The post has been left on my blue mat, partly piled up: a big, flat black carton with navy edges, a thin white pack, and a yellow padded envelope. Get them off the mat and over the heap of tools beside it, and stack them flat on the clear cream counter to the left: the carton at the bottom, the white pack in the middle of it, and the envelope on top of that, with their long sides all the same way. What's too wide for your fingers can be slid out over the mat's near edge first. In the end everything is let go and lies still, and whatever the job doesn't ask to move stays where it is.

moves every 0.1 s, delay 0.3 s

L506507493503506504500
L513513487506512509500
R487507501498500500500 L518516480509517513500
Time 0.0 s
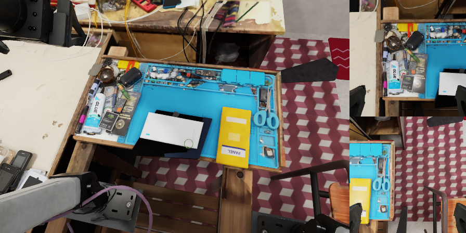C565 R589561298508587549598501483090 L443562322507588547598502482090

R475514502496500501500 L518511481513519514500
R465519502494501501500 L515509484514519515500
R464519502494503501500 L514511487514518516500
R466517502495505501500 L515511488514518516500
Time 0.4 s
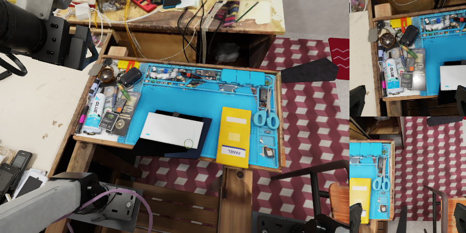C565 R587563298507588547599500484090 L448569317507587548595509470090

R468517502496507501500 L515512488514518516500
R468518503495507501500 L514511488514517516500
R468519503495507501500 L513511488514517515500
R467521504494507501500 L513511488514516515500
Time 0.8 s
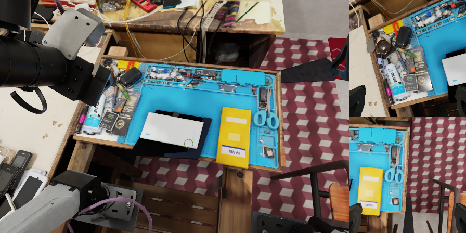C565 R573569298504592540599501487090 L455575310507582556583526451090

R467523504494507501500 L512511487514516515500
R467522505494507501500 L513511487514515515500
R466522505494507501500 L512510487515514515500
R466522505494507500500 L511512488515514515500
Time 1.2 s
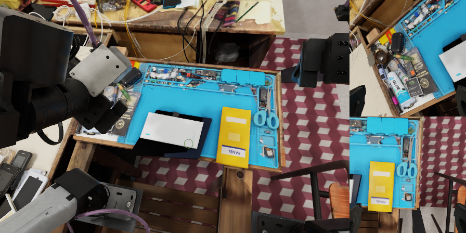C565 R561575299504594534599501486090 L461581303510577563566543438090

R466522504494506500500 L510511488515513514500
R466522504494506500500 L509510489515511512500
R466521504494506501500 L511510488515511512500
R464521504494506501500 L511511488515511511500
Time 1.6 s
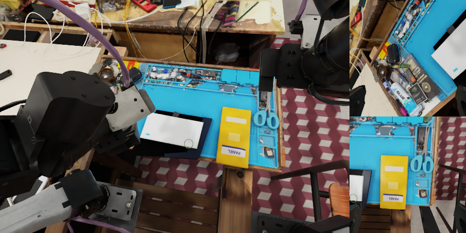C565 R549582300503596527599501485090 L468588296515571569541559430090

R463519505494505501500 L510511488515511511500
R461517506495505502500 L509513488514510512500
R461516506495504502500 L510513488514511512500
R460516504495504503500 L510513488515511513500
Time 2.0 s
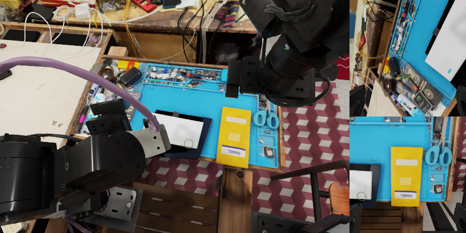C565 R537590300504598518598499482090 L475593289522565573517571432090

R460517503494504503500 L511513488515512512500
R459517502493504503500 L512514487515510509500
R459518502493504502500 L513516487516508505500
R459519501493504502500 L513520487517503499488
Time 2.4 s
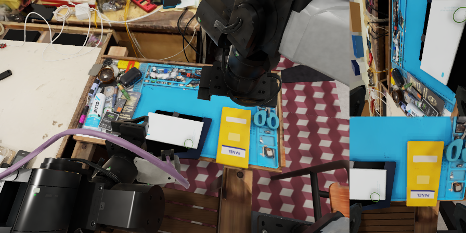C565 R525597302504599512598499481090 L480600282526560575493579439090

R460519500492503502500 L512522488518499493488
R461520500493503502500 L513523488518497488486
R462521500493503502500 L514522487517497484492
R465525500494503501500 L516521486516497481487
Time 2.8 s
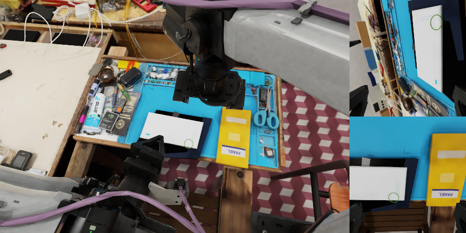C565 R513603303502600506598499479090 L485609276529553580475585453081

R466528502496502500500 L517521485515498480491
R469528503497502500500 L517520487512499480494
R473525503 L513518492508500482500
R477520503 L508513497506501486500
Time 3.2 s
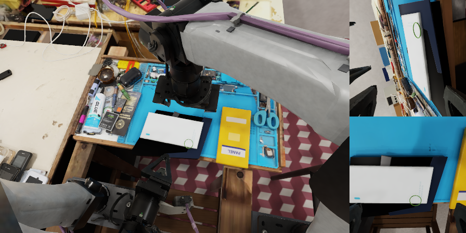C565 R501610305500600501598500478090 L487621271528537589475592470064

R485512501 L506505498505501490500
R491506500 L505504498505502493500
R496503498 L504504499505502496500
R497502498 L502504501506502498500
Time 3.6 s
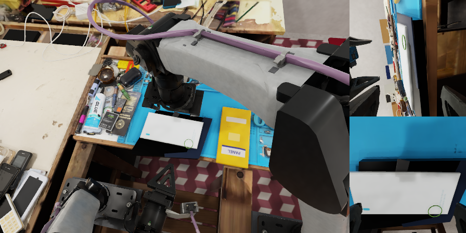C565 R493618307500600500597500477090 L490630269530526592488596477061

R497502497 L502503501506502499500
R497502497 L502502500506503499500
R498503497 L502501500506503500500
R500503496 L502501500506503500500
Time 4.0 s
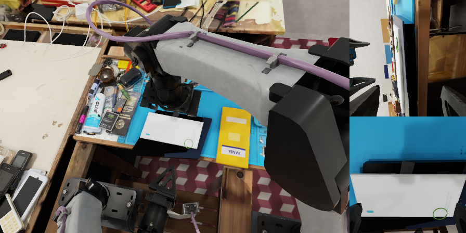C565 R492619307499600500597501477090 L490634268531523592493597478061

R502502496 L502501501505503501500
R502500497 L501498501505503501500
R502499498 L501495501505503501500
R501500499 L501494501505503502500
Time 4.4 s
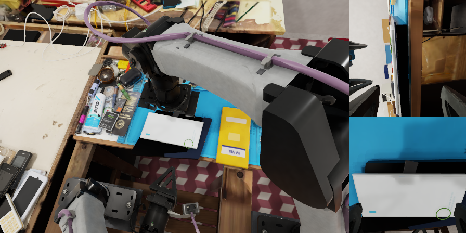C565 R491619307500600500597500476090 L491637268531521592495598479061

L500493501505503503500
L501493501505503503500
L501493501505502503500
L500493501505502503500
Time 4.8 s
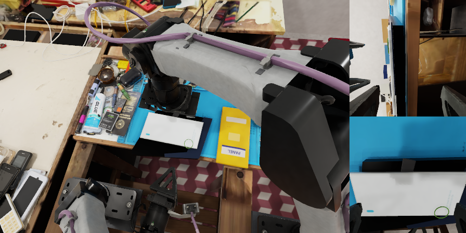C565 R491619306500600499597499476090 L491638268532521592496598479061

L499494501504501504500
L498494502503501503500
L499496501502500502500
L499498501
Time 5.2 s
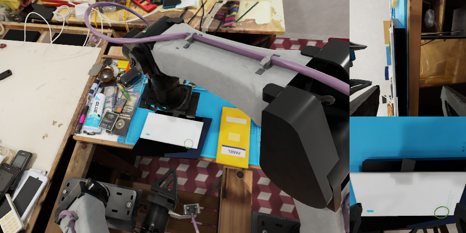C565 R491619306500600499597499476090 L491637268533519592496598481061

hold
hold
hold
hold
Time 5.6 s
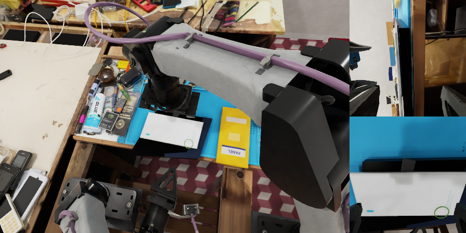C565 R491619306500600499597499476090 L491636268534518592494598484061

R502511507
R503522514
R504531519
R506538521
R507528517
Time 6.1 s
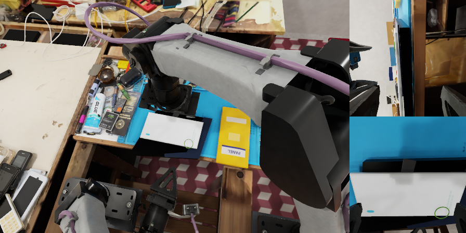C565 R491620307500600499597500476090 L491636268534518593493598484061

R505522512
R502517508
R501516506
R502516505
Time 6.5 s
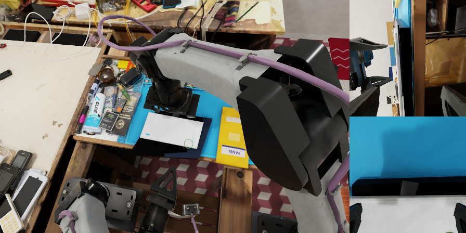C565 R492629310501600498597499476090 L491636268534518593493598484061

R501513501
R501510497
R501507494
R502504493500499500500
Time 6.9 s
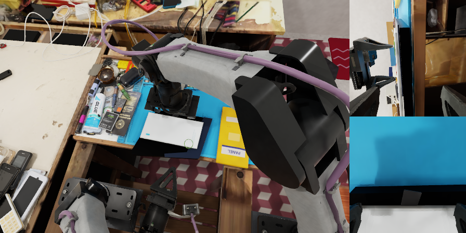C565 R492632311500600499597500476090 L491636268534518593493598484061

R503502489
R502499488
R502498488
R502498487
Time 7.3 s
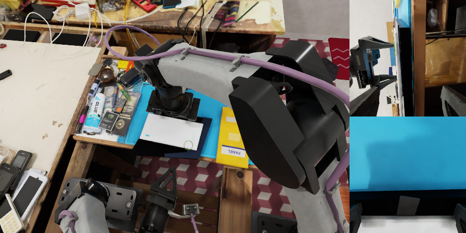C565 R493635310500600499597500476090 L491636268534518593493598484061

R502498486
R503498486
R503498489
R503498492
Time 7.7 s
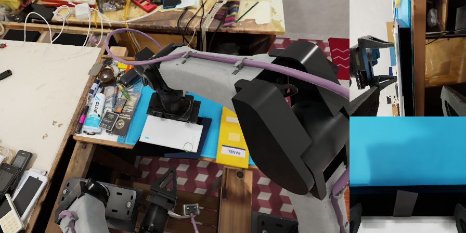C565 R493635308500600500597500476090 L491636268534518592493598484061

R502498494
R502498494
R502498494
R502498494
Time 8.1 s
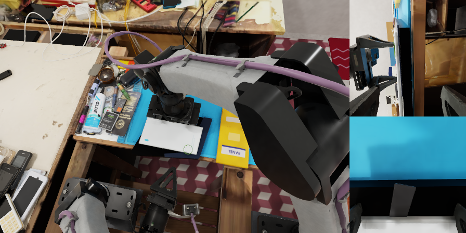C565 R493635307500600500597500477090 L491636268534518592494598483061

R502498495
R502498497
R502498498
R502498499
hold
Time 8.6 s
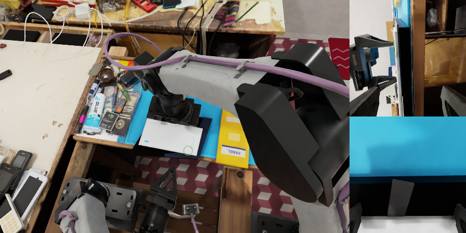C565 R493635306500600500597500477090 L491636268534518593494598483061

R500498501
R499498502
R499499502
R499499503
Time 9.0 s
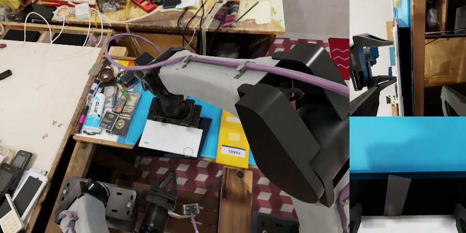C565 R493635305501600498597499477090 L491636268534518593494598483061

R499499503
R499499503
R499499503
R499499502
R499499502
R499499502
R499499502
R499499502
R499499502
R499499502
R499498512
R499496522501499501500
R498495531 L502500504
R501501534 L504501509
R506513527497498496500 L506501512
R509520520495498495500 L508499514
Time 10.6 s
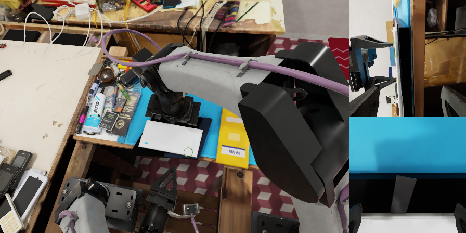C565 R492631308498600501597502478090 L491636268534518593494598483061

R508525509495498495500 L513497512501504499500
R507528504495498496500 L516496510501505498500
R505527496496498496500 L518496509501505497500
R504525492497499497500 L519496509501504497500
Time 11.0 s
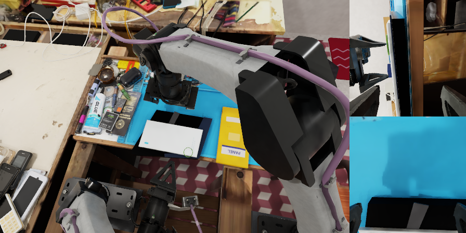C565 R491630318497600503597504478090 L490637273530519593492598482061

R503522487497499497500 L519495504502504496500
R504518486497500497500 L518494500502504495500
R500510491 L517493497503504495500
R498505491 L513491497503503495500
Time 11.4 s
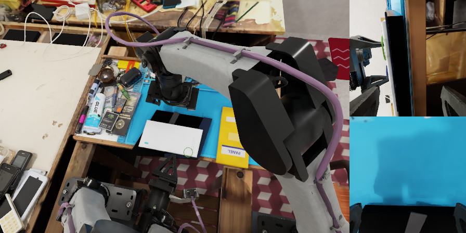C565 R492634317499600500598502479090 L491638278530522593490598481061

R498503489 L510490499503502495500
R499503486 L507490500503501495500
R499503485 L506491500503500495500
R500504484 L504494500502500497500
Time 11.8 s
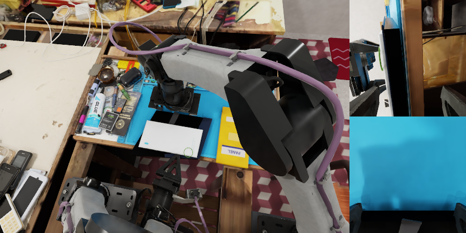C565 R493637315500600500598500479090 L493639277533522592489598481061

R500504484 L501497500
R500505485
R500505488
R500505490
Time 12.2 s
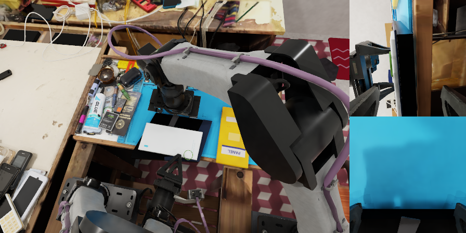C565 R493636313500600501598501479090 L495637277534518592492598483061

R500505491
R500505491
R500505491
R500505492
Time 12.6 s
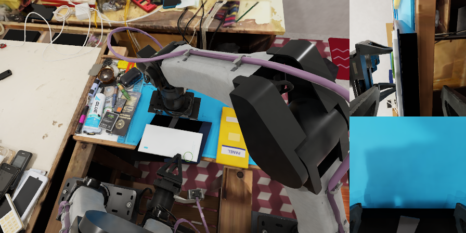C565 R493636312500600501598501479090 L495636277534518592493598484061

R501505493
R501504494
R502504496
R502503496
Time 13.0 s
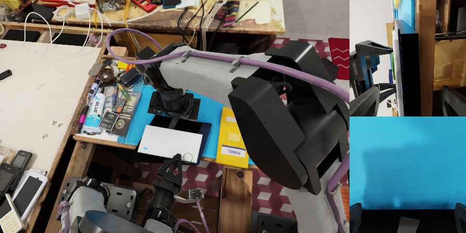C565 R493636311500600501598500479090 L495636277534518592493598484061

R502503497
R501503497
R501502498
R501502499
R501502500
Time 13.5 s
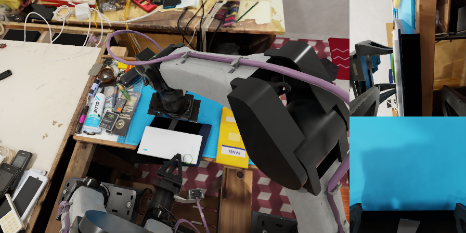C565 R493637310500600500598500479090 L495636277534518592493598484061

hold
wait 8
R505495510 L500500500500500500460
R509489521 L500500500500500500460
R518484528501500501490 L500500500500500500460
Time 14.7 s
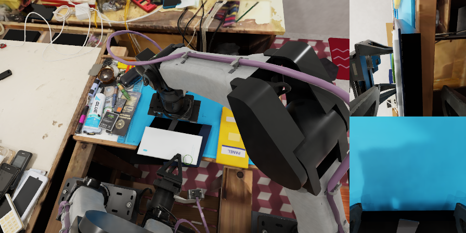C565 R493637309501600499598499479090 L495636277534518592493598484061

R526480532502500501490 L500502500499500501476
R534478534504500502484 L498491500497500503479
R534476534505499502489 L498478500496499503480
R533473534506498503482 L495467503497499503480
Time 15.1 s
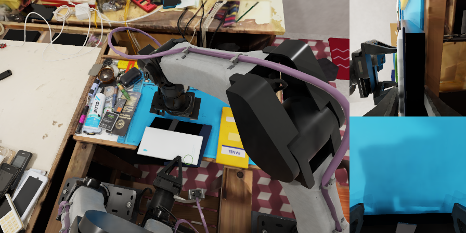C565 R496636311502600495598497479083 L495635277535514593496599487021

R532469534507497503488 L491460507501499504480
R532466536508497504482 L482464519505494505490
R532463537509497504488 L476467529507489507490
R534465531509498504488 L473474537508483508490
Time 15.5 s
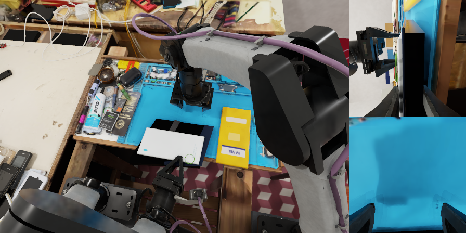C565 R508635317504600491597495478061 L496629276535522591498597477020

R535467525509498504494 L473477539508481508490
R537473515509498503500 L474478539507480507490
R539480506509498503500 L476478538506480505490
R540486502509498503500 L478477537506480504490
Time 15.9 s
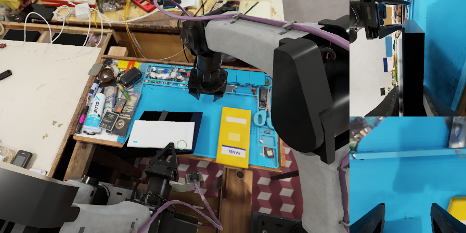C565 R519632324503600491598495479043 L490622285520526594500597474020

R539488505511498503500 L479477537506479503490
R532492511512498503500 L481477536506479502490
R527495513513498503500 L482476537506480501490
R517501516513498503500 L480475536507480501490
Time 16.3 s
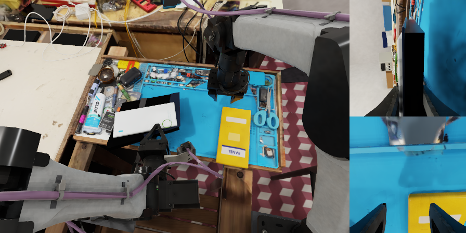C565 R532631319503599488598495479041 L480619297495528596502596472020

R512505516512499502500 L479475536507480501490
R506504520513499502500 L479475536507480501490
R504504520512499502500 L478476536507480501490
R503503514511500501500 L474478535506480501490
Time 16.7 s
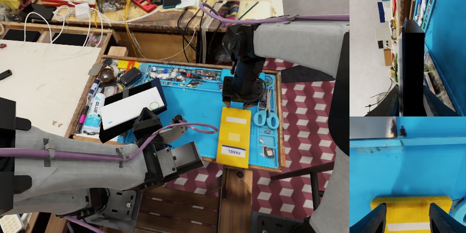C565 R540635316502599488598496480041 L472617308472529591507596472020

R502502507510501501500 L473480534506480502490
R501500501509501501500 L471481533506481502490
R500500497508501500500 L470482532506481503490
R500499491505501500500 L468483530506482503490
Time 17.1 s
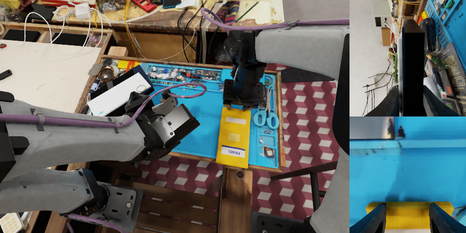C565 R540637315500600491598498481041 L464613319453530583515595474020

R499499486503501499500 L467483530506483503490
R499500481 L466484528506484503490
R498501478 L465484528506484503490
R499501481 L465484527507484503490
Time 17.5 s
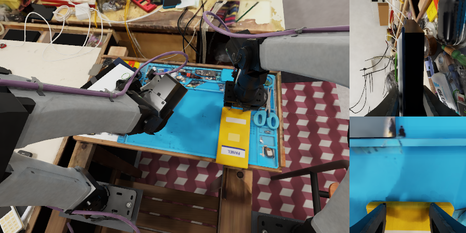C565 R540637315500600499598500481041 L453612328437531571519595475020

R500501485 L464485526507485502490
R502491491498500500500 L462486524507486503490
R504481496498498500500 L461487523507486503490
R505470493499491500500 L461487523507487503490
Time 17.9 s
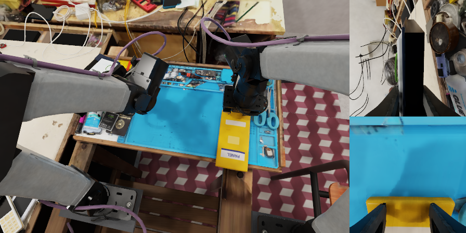C565 R539637312500600501598500482041 L441611335426532559523595477020

R506461492500483500500 L460487523508487503490
R506463494504477501506 L459487521508488503490
R506469497507474503506 L459488520508488504490
R506478497507473503509 L459489520508488504490
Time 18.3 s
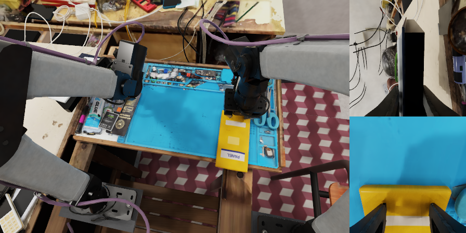C565 R540635307502600494599497486041 L427612340419533549526594479020

R508486492506472502506 L458489520509489504490
R507489492506471502509 L457489519510489504490
R507488494507471503506 L456489518510489504490
R506487497508471503508 L456489518509489505490
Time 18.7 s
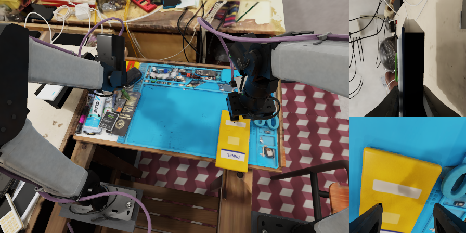C565 R542629302502600493599499510050 L414614343414533539528594481020

R506487498509471504505 L456489518510489505490
R505489498509471504509 L456490517510489505490
R505489499509471504506 L455491515509489505490
R505489500509471504509 L455491515509490505490
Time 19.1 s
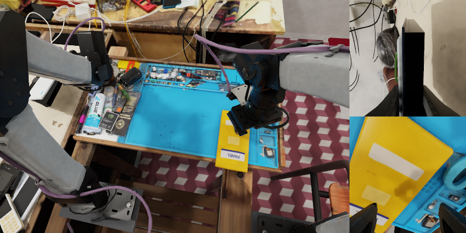C565 R544629294503600491591501540062 L399616347410533530529594485020

R505490500509471504506 L454491514509490505490
R506490499509471504509 L455492513509490506490
R506491500509472503506 L457492513509490506490
R504491505509479503500 L469489511509492506490
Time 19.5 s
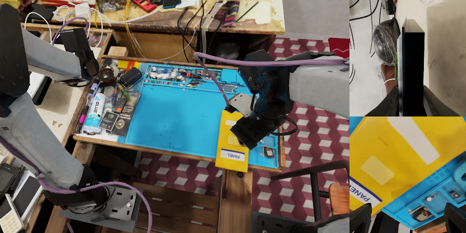C565 R546628289503600491579503562072 L387619349408533523530594487020

R504491505509479503505 L479494509509494506490
R505492503509478503505 L486498508509495506490
R504492504508483503500 L489497507509495505490
R504492505508484503506 L490498506508495505490
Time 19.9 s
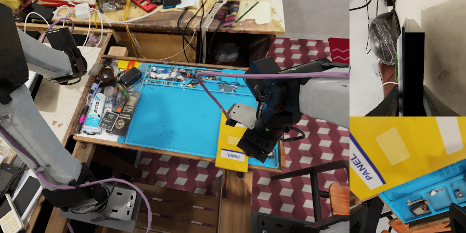C565 R548628285503600492561505579080 L376622351407532517531595489020

R503493507508485503506 L491495505509495506490
R504494504508486502500 L491497505509495506490
R503493506508487502500 L492499503508495506490
R502493509508491502500 L493497502507496505490
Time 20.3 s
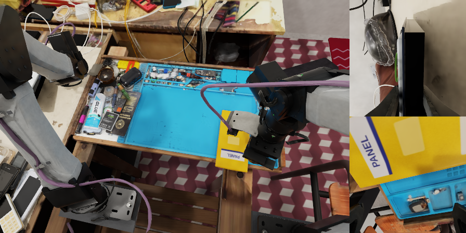C565 R549628282502600492544506590089 L375626352407532517531595490020

R501496511508491502500 L494496501506496504490
R501499509508489502500 L494495500505496504490
R501501509508488502500 L494495500504496504490
R500501510508487503500 L494495500504496504490
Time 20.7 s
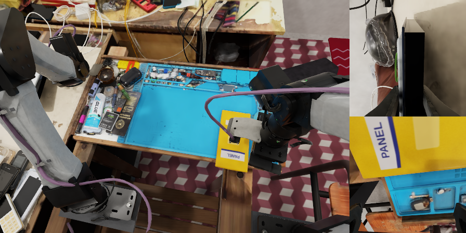C565 R549628280502600493534506594089 L374627353406530517530595493020

R500498513509490503500 L494495500504496504490
R499496514509494503500 L494495500504496504490
R499494515509497502500 L495494499503496503490
R499493515509499502500 L496493498502497503490
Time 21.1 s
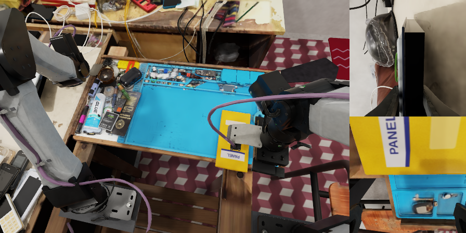C565 R550630278503600492524508597089 L374627353406530518529595494020

R499493514508500502500 L498493499502498502490
R499493514508500502500 L499493500502498502490
R500494512507500502500 L500495501
R500496509505500501500 L500496501
